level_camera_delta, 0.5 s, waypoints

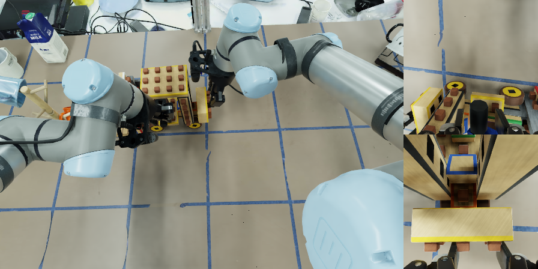R -7 698 447, -25 97 -2, -6 0 100, 46. L -144 630 337, 21 94 26, -97 23 -5, 39. Camera 802, -5 91 42, 100 5 0

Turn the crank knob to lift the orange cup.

R500500500500500500460 L497434497501500500500
